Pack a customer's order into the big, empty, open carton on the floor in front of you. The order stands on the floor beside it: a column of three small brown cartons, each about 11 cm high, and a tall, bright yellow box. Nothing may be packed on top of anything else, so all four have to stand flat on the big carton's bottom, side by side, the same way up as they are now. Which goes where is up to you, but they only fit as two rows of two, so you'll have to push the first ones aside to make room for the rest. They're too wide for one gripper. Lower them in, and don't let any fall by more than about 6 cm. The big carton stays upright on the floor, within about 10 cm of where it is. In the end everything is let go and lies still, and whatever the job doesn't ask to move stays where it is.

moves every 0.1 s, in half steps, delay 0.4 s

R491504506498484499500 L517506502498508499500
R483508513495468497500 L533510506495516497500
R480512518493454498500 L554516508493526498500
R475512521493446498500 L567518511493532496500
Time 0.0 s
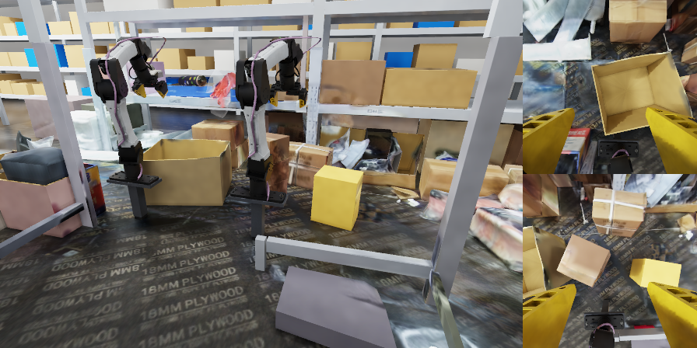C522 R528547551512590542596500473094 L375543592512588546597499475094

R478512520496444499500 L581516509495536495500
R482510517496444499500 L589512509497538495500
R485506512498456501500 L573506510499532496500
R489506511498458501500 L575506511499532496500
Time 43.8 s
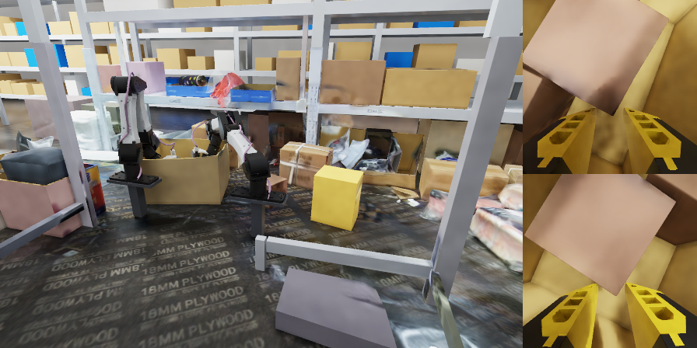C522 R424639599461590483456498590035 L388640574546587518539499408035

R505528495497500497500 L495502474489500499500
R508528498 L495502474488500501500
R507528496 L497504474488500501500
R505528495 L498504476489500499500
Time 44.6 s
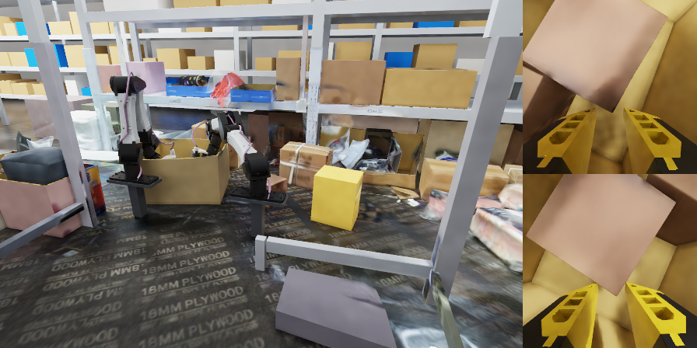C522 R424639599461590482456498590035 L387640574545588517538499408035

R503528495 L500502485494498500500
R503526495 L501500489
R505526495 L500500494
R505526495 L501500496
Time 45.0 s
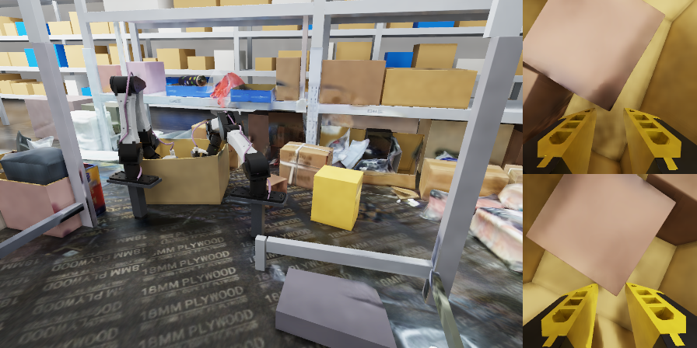C522 R424639599461590482456498590035 L387640572545588516538497408035

R505526495 L501502496
R504524493
R504524493
R504522491
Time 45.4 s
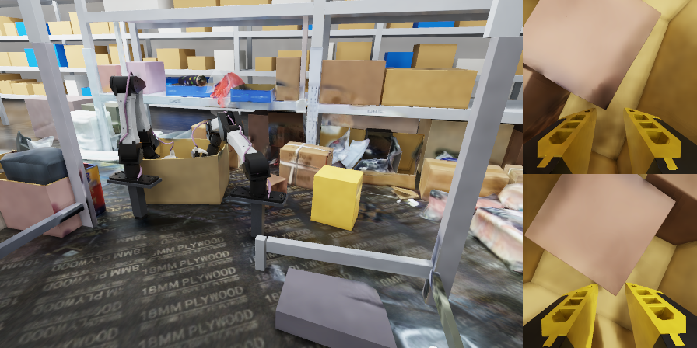C522 R424639599461590483456498590035 L387640571545588514538495408035

R504520491
R503520489495500497500
R503520489493502498500
R503520489493502498500
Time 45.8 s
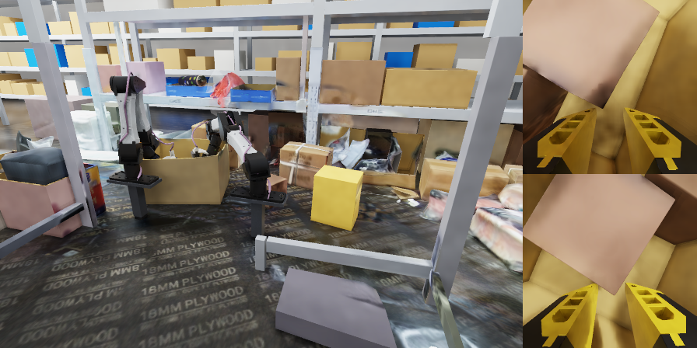C522 R425640600461591484456497590035 L387640570545588513539494408035

R505518488493502498500
R503518489493500498500
R503518489493500498500
R503516489493500498500
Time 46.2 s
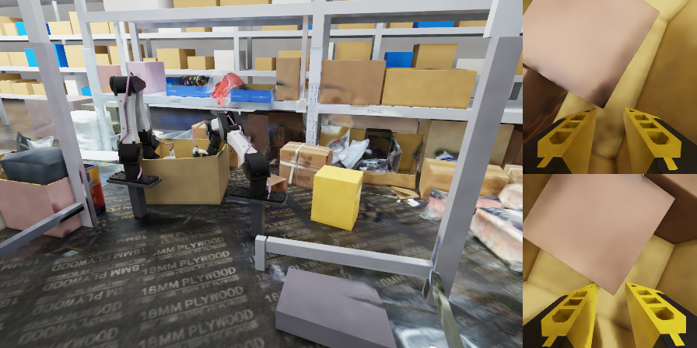C522 R425640600461591484456497590035 L387640571545588514539494408035

R505516486494502500500
R500500500500500500500
hold
R501498496
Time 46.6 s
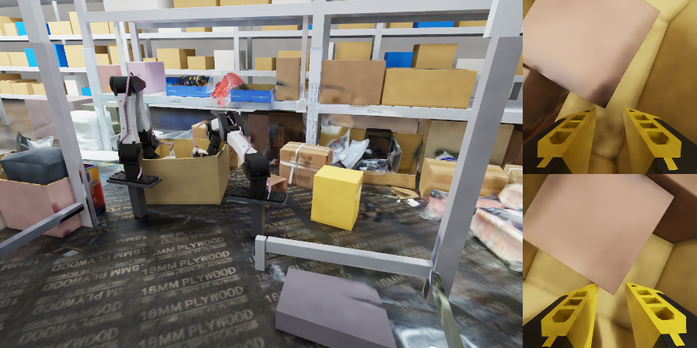C522 R425640601462591485456496590035 L387640571545588514539495408035

R502498491
R494496487
R493496488
R480500480496490509522 L496494501496492499500
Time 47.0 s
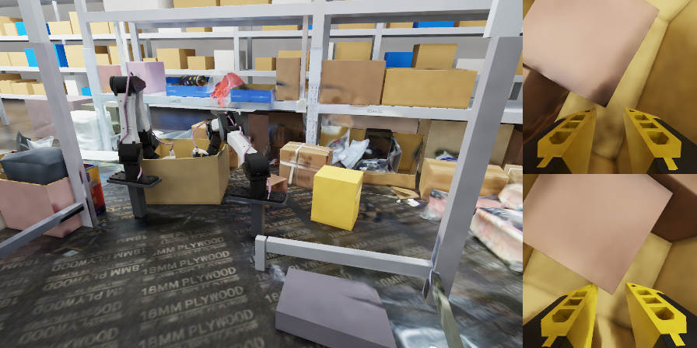C522 R425641602462591487456495590035 L387640571545588514539495408035

R467508469496482518522 L493488504491484498500
R459530455495472520534 L491480506489482497500
R455552440493466519523 L490472511488482495500
R453568434488464518527 L495466514490482492500
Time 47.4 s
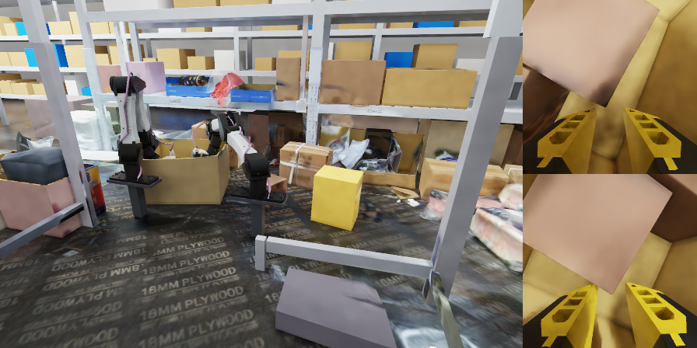C522 R424641602461591487456494590040 L387640571545588514539495408035

R455584425486466516515 L500464508489482489500
R460580405478466512508 L503460505486484487500
R465576383469466506500 L505458505486484485500
R469576382466472505500 L507468504489488489500
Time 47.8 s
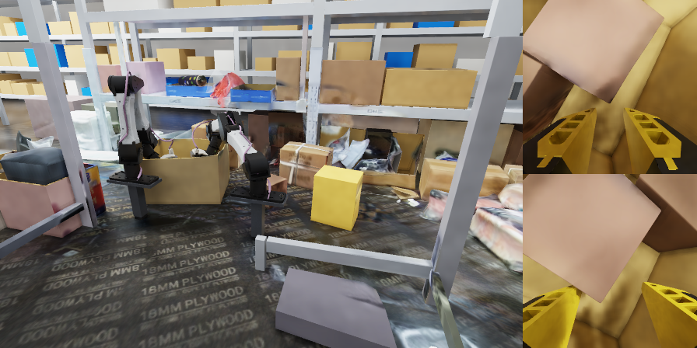C522 R421641604454588490449483585082 L386638572545588515546492412035

R469576384463474502500 L508478500491492490500
R471578384463478502500 L507488494494496491500
R474578358456472497500 L507476502493492489500
R475580360453474496500 L506476507495494491500
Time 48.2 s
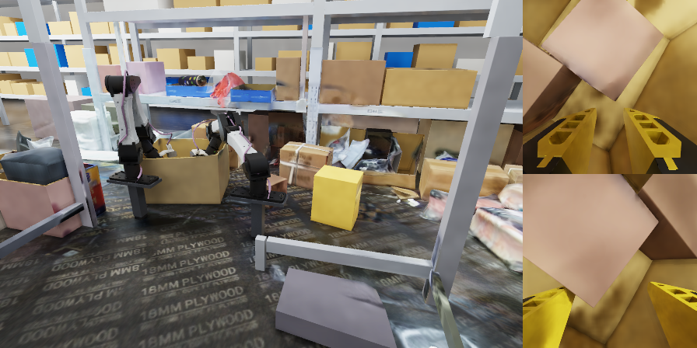C522 R419641605451587491443475578094 L385633574546588515552487416035

R475580360453476494500 L507478511498494492500
R477580361453480494500 L506484507498498492500
R477580361452482492500 L505488505498498494500
R478580363450482493500 L506488507500498494500
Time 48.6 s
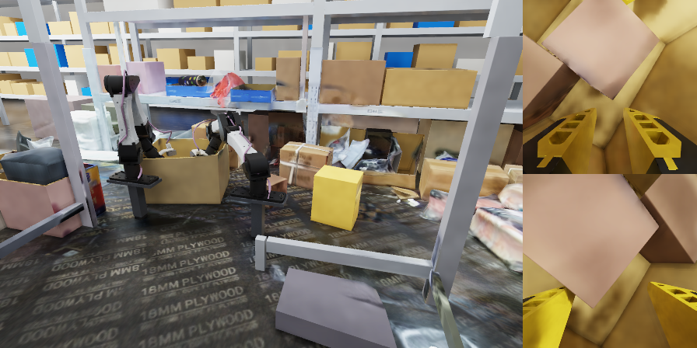C522 R418640605450586491440473575094 L385632573547587513555483418035

R480582363450484491500 L506488507500498494500
R480580363450484491500 L506490507
R480582363450486491500 L503492505
R480582363450486491500 L501496504
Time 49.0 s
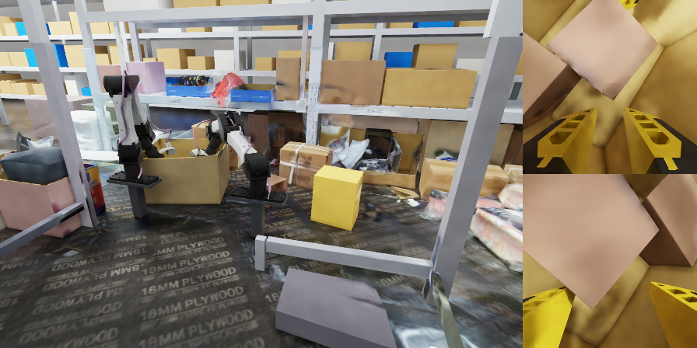C522 R418640605449586490438471573094 L385631574547587513556482419035

R480582363450486491500
R480582363450486491500
R480582363450486491500
R480582363450486491500
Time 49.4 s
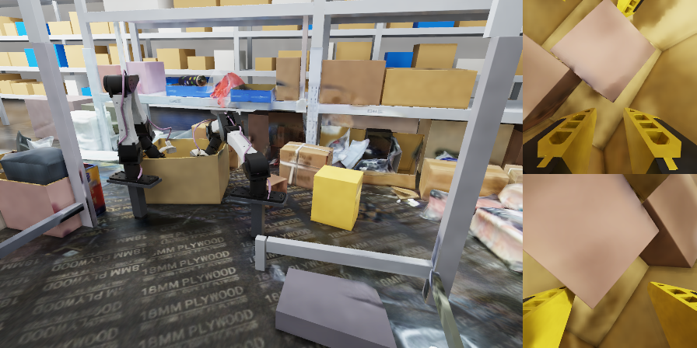C522 R418640605449585490437471572094 L386629575549586514556481419035

R500500500500500500500
L500500500
R498504494
R499512488
R500510485
R500508485
R500506485
R502504485
R502502485
R502500483
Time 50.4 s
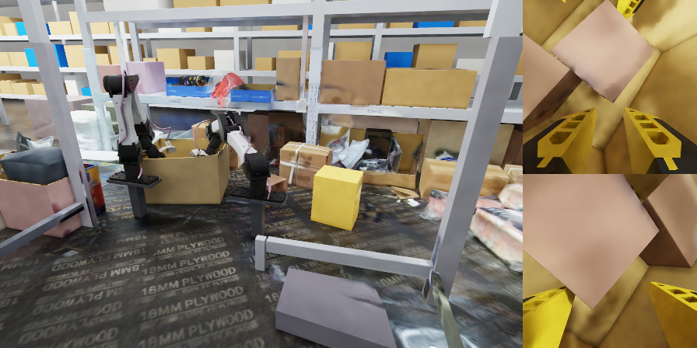C522 R418640605449585491437470572094 L386629575549586514556481419035

R504498482493498498500
R504496482493498498500
R502496491493498498500
R504496491493498498500
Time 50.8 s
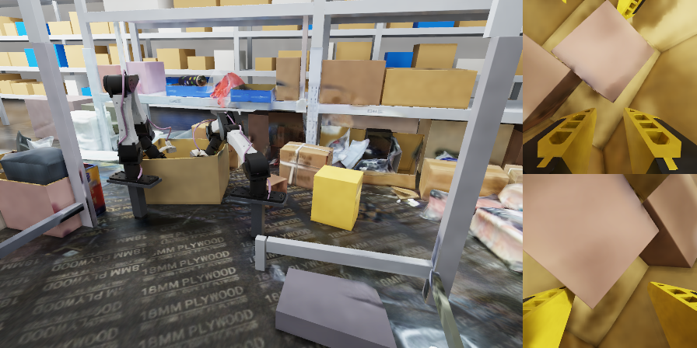C522 R418640605449585491437470572094 L386629575549586514556481419035

R503498489491500498500
R502500485493498498500
R502500485494498500500
R502500485494498500500
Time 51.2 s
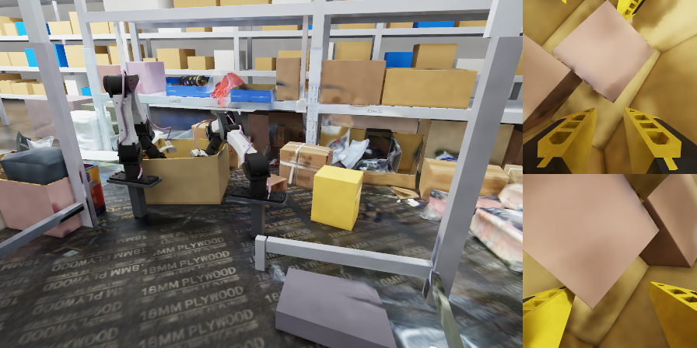C522 R418640605449586491437470572094 L386629575549586514556481419035

R504494482500502484500 L496496501498496499500
R506486482506508469500 L494492502496492499500
R506500476510514458500 L493486504493488498500
R500508469510518454500 L491482505493486498500
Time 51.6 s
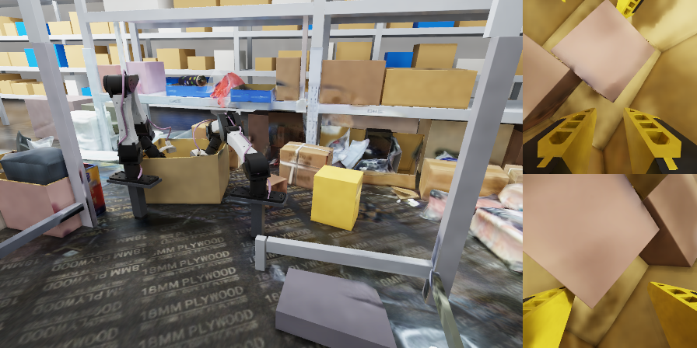C522 R418640606449586491437470572094 L386629575549586514556481419035

R487526452498518461500 L491480505493486498500
R477542436487518468500 L492480502493488498500
R500500500500500500500 L500500500500500500500
R500500500 L500500500500500500500
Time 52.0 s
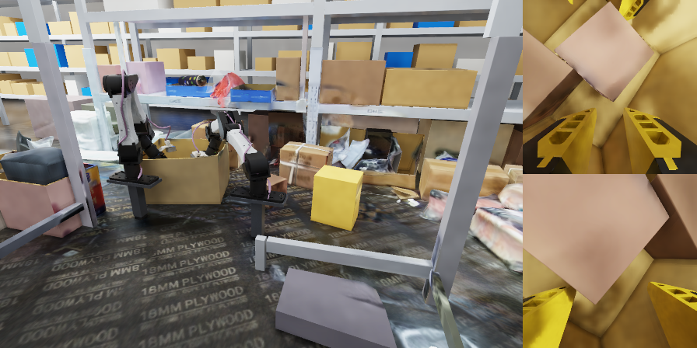C522 R421643606457590496438474574094 L385628575549586514559479422035

R502486499499494502500 L501504498
R503480497 L499504498
R510472497495498497500 L499504496
R509472495493498498500 L499504498
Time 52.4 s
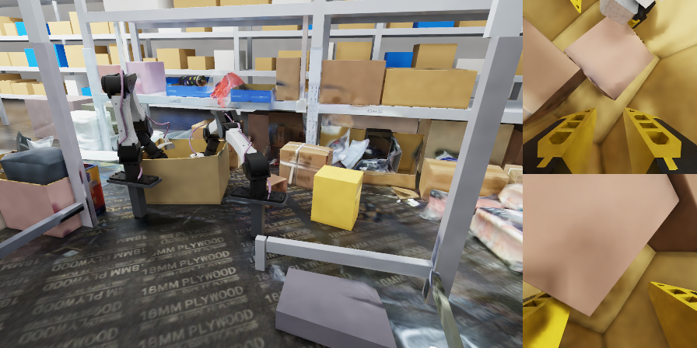C522 R420645608460592502441472576094 L384625576549586515562478425035

R509474494495500497500 L501504498
R508474492 L501504498
R508474492 L501504496
R508474492 L499504498
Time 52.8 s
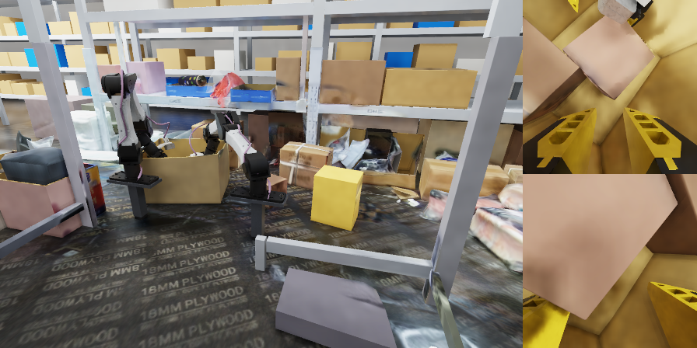C522 R419645609459591502440471575094 L384625576549586515562478425035

R507470480494498493500 L499504496
R507462455491496484500 L501504498
R508460444490496480500 L501504498
R508462461495496483500 L501504498
R501456481503498489500 L499502496
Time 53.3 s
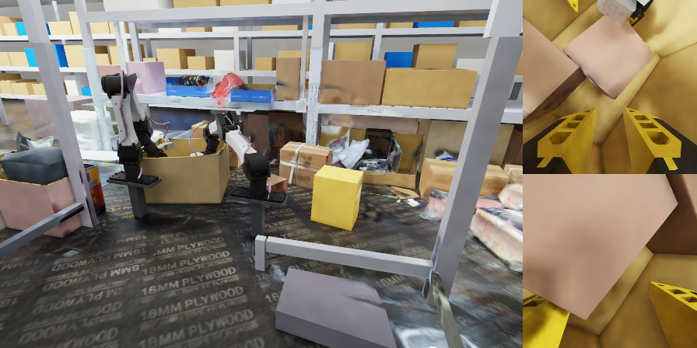C522 R419645609460591502440472575094 L384625576549586515562478425035

R481416536523498502500
R468396558531498508500
R462386566534498512500
R460386569534498512500
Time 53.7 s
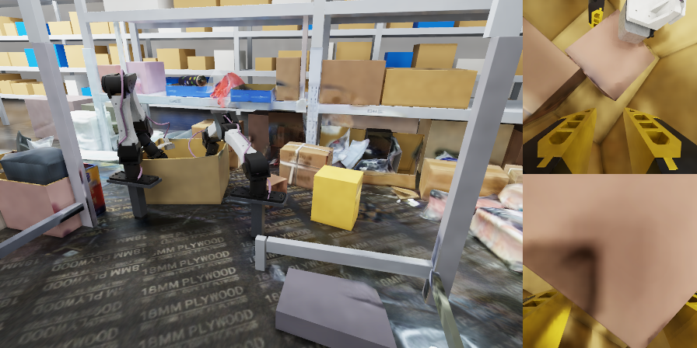C522 R424652596470594486437491577094 L384626576549586515562478425035

R460388567534498512500
R462392566533498514500
R473406555528500513500
R482418548523500510500
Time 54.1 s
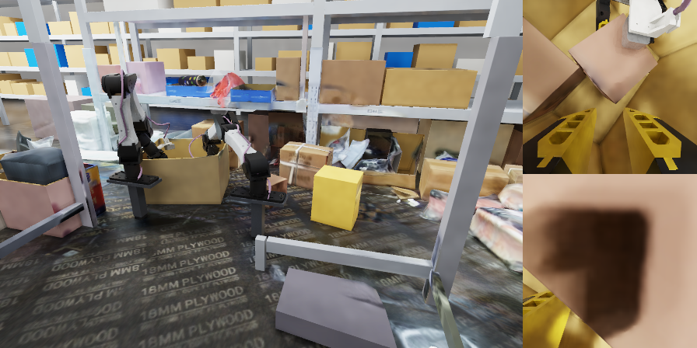C522 R426654593473595483437496577094 L384626576549586515562478425035

R486434539519500509500
R492458525512500507500
R497484513505500505500
R501500504
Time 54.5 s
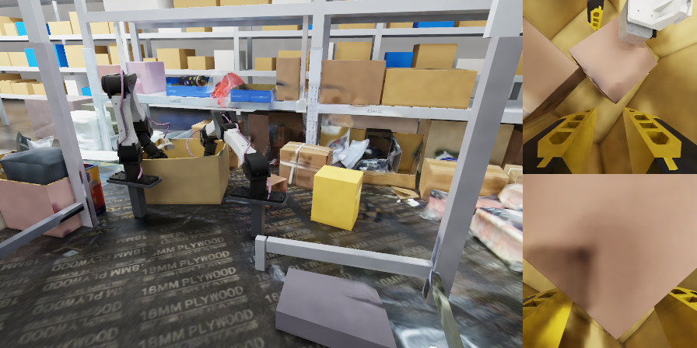C522 R422647597472595490436489576094 L384626576549586515562478425035

R501506498
R501506496
R503506495
R501506496
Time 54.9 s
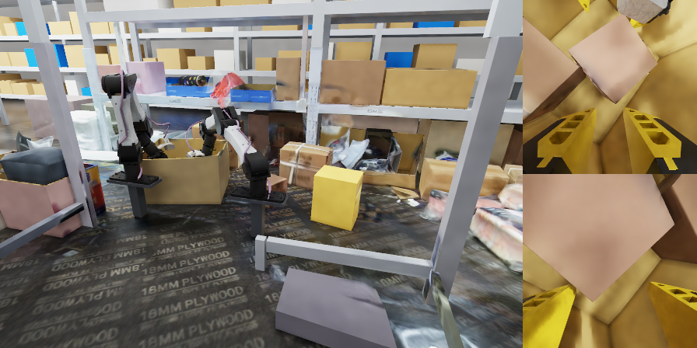C522 R420639602468595497436481574094 L384626576549586515562478425035

R501506496
R501506496
R501506496
R501506496
R501506496
R506532482495506489500 L498494501498498501500
R510560468492512477500 L498490501496496501500
R512566468491514475500 L498488501496494501500
R499564473488516487500 L497482505496494501500
R487570474483516498500 L496478507495492503500
R493572473475514509500 L495472512495492503500
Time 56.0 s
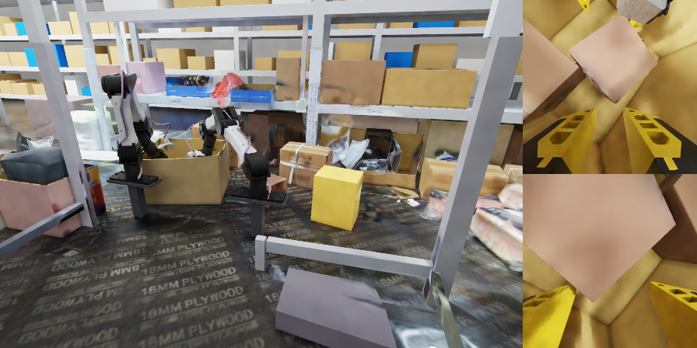C522 R421640601469595497436482575094 L384626575549586514562477425035

R497566472468512519500 L493466514497492503500
R491546467466502528500 L492464517497490503500
R490530463465496532500 L493462514497492503500
R488522439465482526500 L493460514497492505500
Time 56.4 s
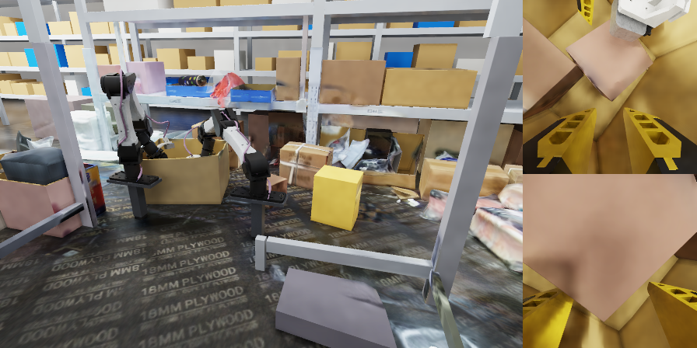C522 R421646598473596494440488579094 L384624574549586513562476426035

R483522413465470518500 L493458514497492505500
R483524399470460510500 L494456516499490504500
R483524389472452505500 L494456516499490502500
R484526384475450498500 L496456518499490502500
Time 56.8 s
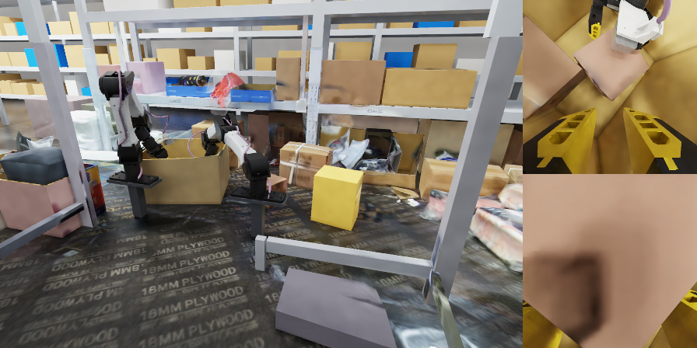C522 R420651595461590482442492581094 L384619576549586514564476427035

R485526388478450495500 L498454517501492502500
R491526403481460493500 L501452520502492501500
R494528417483468492500 L504450524504494501500
R501520450490480494500 L507450525506496498500
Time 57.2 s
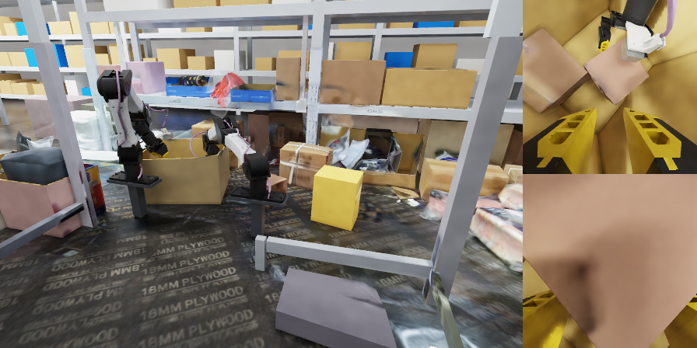C522 R419652589460587471431492572094 L383613577548587516566476429035

R504512468495486495500 L509450527505496497500
R506504484498492494500 L512454524505498497500
R507498496501498496500 L514460523505498495500
R510494506503500497500 L515464519505498495500
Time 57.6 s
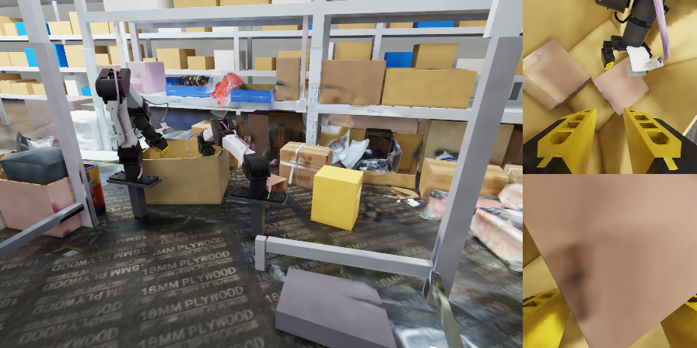C522 R416652584464587466421490561094 L384606580547586518568477430035

R510490514505502497500 L513468517505498495500
R508484514505502497500 L510472516505498495500
R503484505505500497500 L507478517
R502484499503498495500 L504484515504498499500
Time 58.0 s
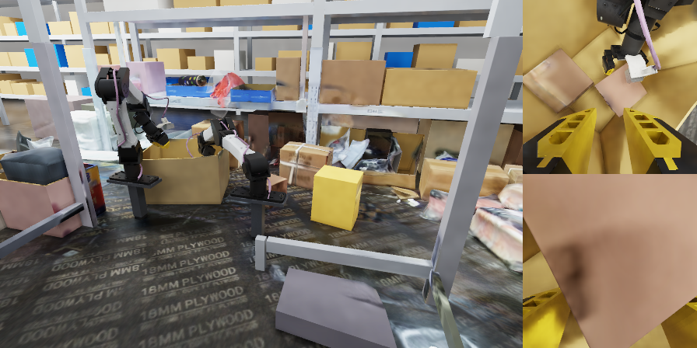C522 R417652584464587467420489559094 L385602582548586519567478429035

R500486494500498494500 L502488514
R499486488498496494500 L500490515
R500486484498496492500 L500490515504500501500
R501488479496496493500 L498492515
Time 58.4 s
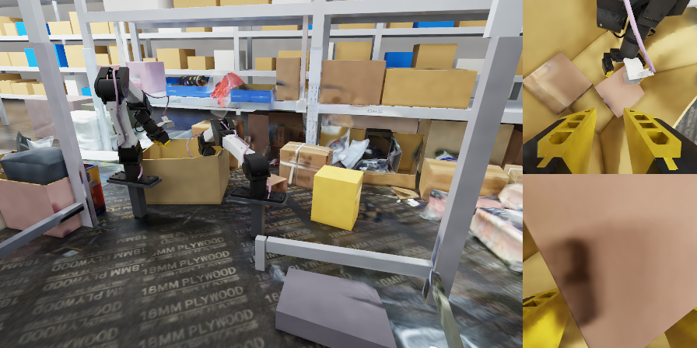C522 R417653584464587467420489559094 L385600582549585519567478429035

R501488479496496493500 L498492515
R501488479496496493500 L498492515
R501488479496496493500 L500492515
R501488479496496493500 L500492515
R501488479496496493500 L499492513
R499490480495496495500 L499496511
R499492480493498496500 L500500506
R499492480491498498500
